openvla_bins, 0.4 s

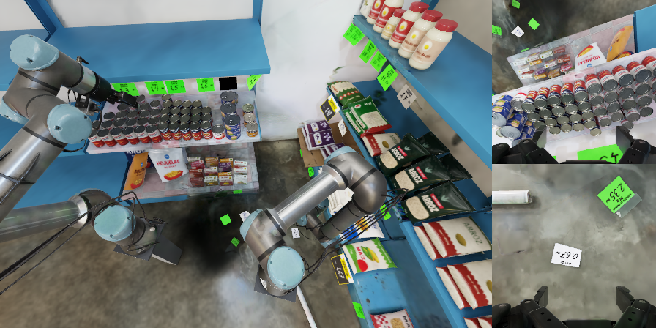R 377 372 1333, -7 56 83, -31 -80 51, 88. L -443 -222 758, 10 8 99, -98 -19 11, 88. Camera 1453, 0 -55 -84

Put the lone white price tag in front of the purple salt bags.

110 165 148 129 143 140 255 128 128 128 128 128 128 255
